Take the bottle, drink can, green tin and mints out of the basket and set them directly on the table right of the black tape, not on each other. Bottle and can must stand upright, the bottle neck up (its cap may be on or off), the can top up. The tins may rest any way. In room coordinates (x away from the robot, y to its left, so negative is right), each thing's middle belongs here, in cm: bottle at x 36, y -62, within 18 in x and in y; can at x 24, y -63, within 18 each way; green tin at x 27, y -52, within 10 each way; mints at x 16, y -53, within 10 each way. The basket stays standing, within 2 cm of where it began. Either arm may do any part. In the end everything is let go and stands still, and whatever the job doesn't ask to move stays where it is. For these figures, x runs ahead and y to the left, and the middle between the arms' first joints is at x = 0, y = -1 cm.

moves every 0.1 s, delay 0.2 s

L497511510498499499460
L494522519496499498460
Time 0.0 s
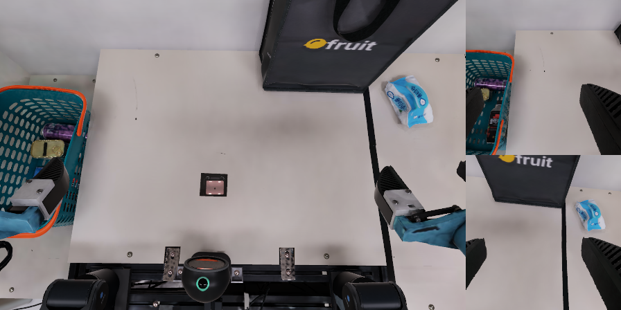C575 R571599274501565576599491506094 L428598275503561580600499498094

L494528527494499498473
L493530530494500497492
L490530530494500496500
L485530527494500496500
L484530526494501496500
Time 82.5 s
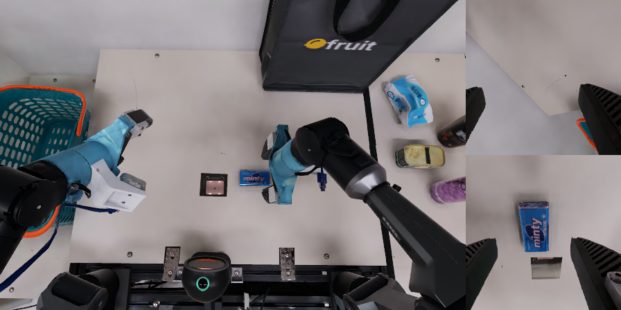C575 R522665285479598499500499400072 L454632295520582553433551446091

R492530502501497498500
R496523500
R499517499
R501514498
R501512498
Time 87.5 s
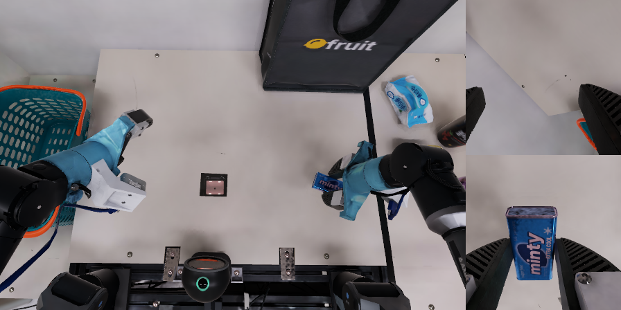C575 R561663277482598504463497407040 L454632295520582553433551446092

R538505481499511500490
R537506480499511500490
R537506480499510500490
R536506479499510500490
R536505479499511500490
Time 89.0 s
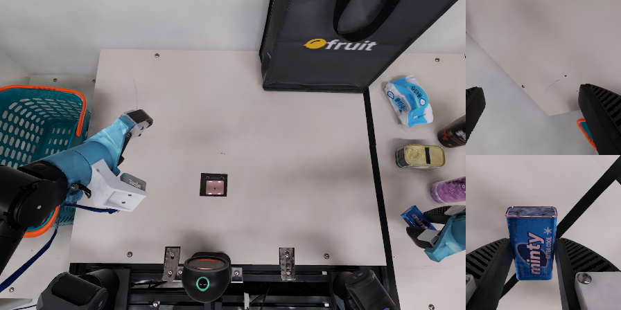C575 R611664256490599514419500442040 L454632295520582553433551446092

R537511492501507502490
R535513496502506501490
R531515500502505501490
R527517503502505500490
R520519504502503500490
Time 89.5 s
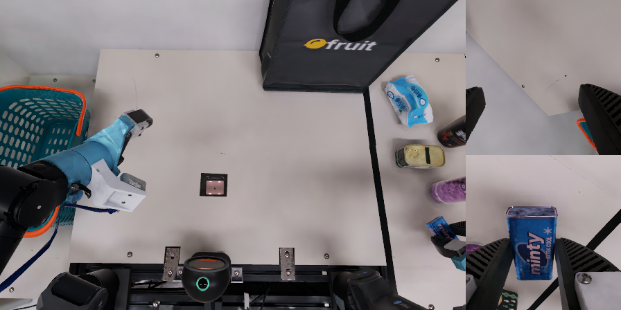C575 R624667250490598515413498451040 L454632295520582553433551446092

R515520504502502500490
R510519504
R507514504
R504512503
R502512503
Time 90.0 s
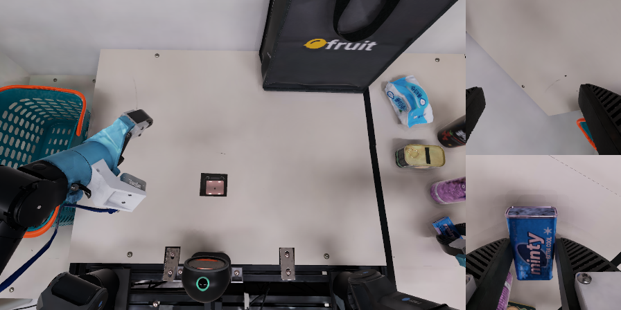C575 R632673251491598516410499456040 L454632295520582553433551446092

R501513502
R499514501
R497515501
R496515501
R497512501
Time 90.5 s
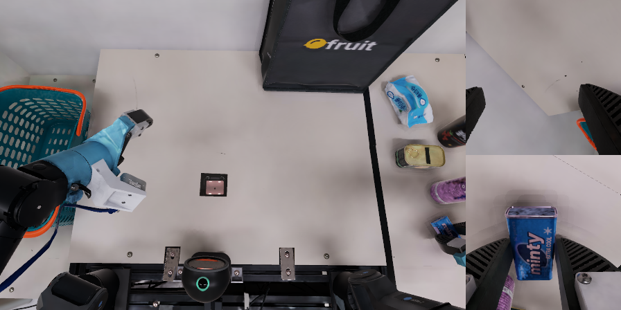C575 R633676251491598516410499455040 L454632295520582553433551446092

R497509502
R498507502
R498507502
R497507502
R497507501
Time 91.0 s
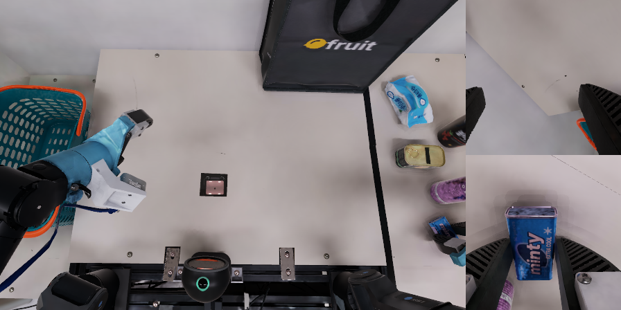C575 R633678251492598517410500456040 L454632295520582553433551446092

R498505501
R499503501
hold
hold
hold
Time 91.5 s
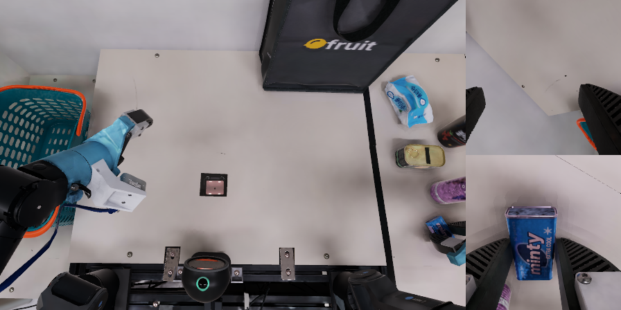C575 R632679251490598517410499456040 L454632295520582553433551446092

hold
hold
R500500500500500500521
R500500500500500500521
R500500500500500500517
hold
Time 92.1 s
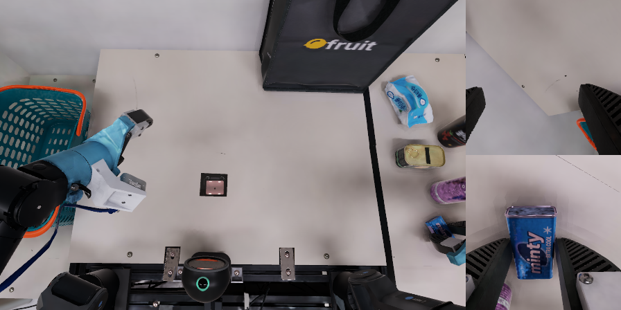C575 R633679251491598517410499456049 L454632295520582553433551446092

hold
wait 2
R499489499500500501500
R499477498
R503463498500501500500
R508452497500501497500
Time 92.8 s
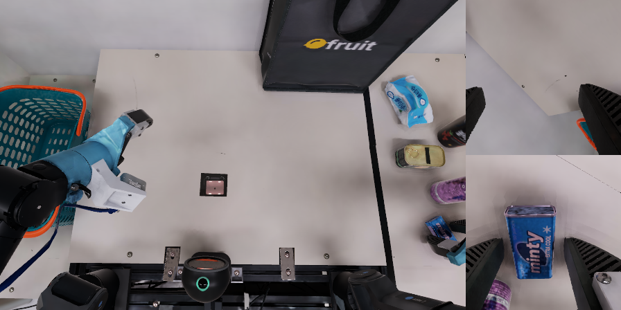C575 R632679251490598517411499455059 L454632295520582553433551446092

R521449498501503490500
R532450499502504485500
R535458499502504485500
R532465499501503487500
R519478497500502492500
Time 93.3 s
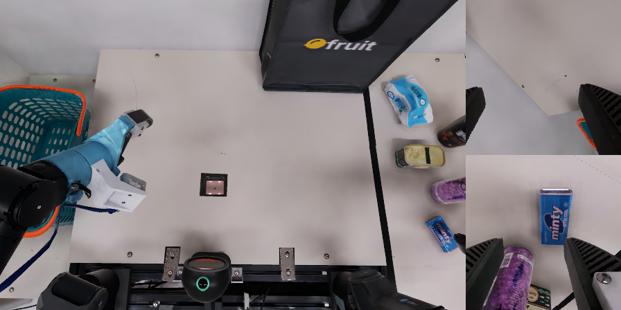C575 R640662253500598521410509457059 L454632295520582553433551446092

R509487496499501496500
R503492496
R502493496
R501494496
R501494497
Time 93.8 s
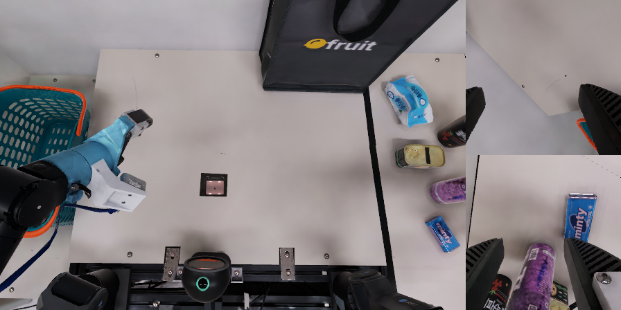C575 R646656253508597522411517459059 L454632295520582553433551446092

R501495497
R501496498
R500498499
hold
hold
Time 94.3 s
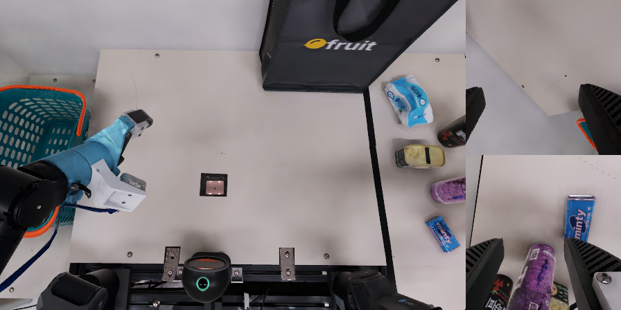C575 R646655252509597521411517459059 L454632295520582553433551446092

hold
hold
hold
hold
hold
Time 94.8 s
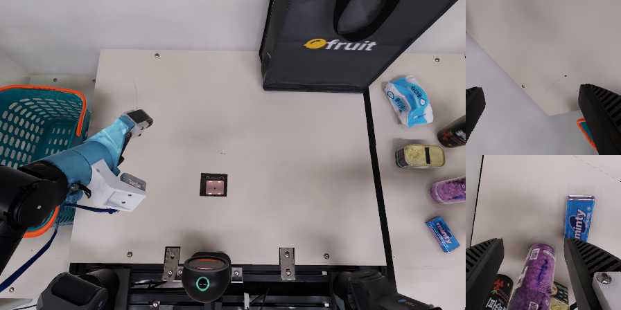C575 R646655252509597521410518459059 L454632295520582553433551446092

hold
hold
hold
hold
hold
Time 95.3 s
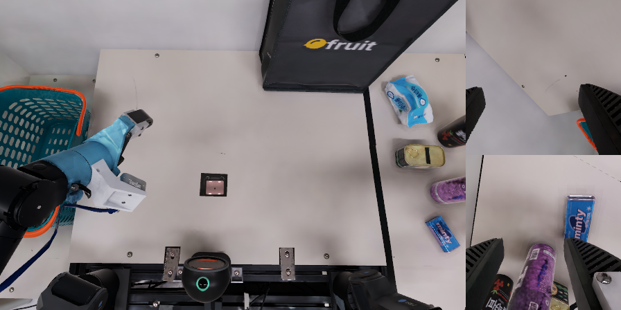C575 R646655252509597521410518459059 L454632295520582553433551446092

hold
hold
hold
hold
hold
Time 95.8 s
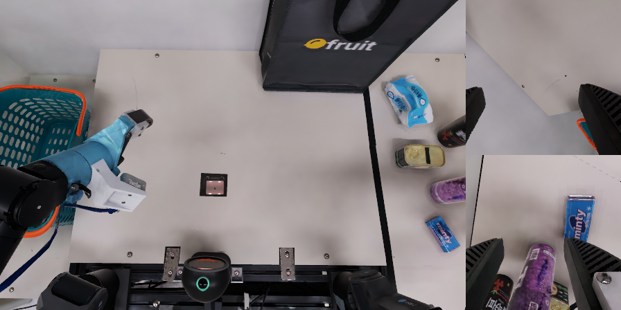C575 R646655252509597521410518459059 L454632295520582553433551446092

done
